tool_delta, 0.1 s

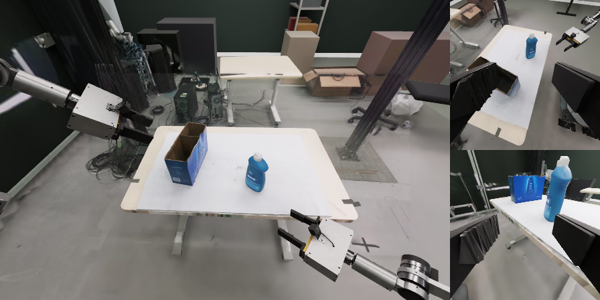R 203 584 264, -74 21 64, 66 0 75, 72. L -226 321 420, 73 65 22, 28 0 -96, 72. Base. Camera 680, 0 69 72, 100 0 0

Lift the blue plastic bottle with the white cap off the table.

R500500500500500500499 L500500500500500500501 B509500500
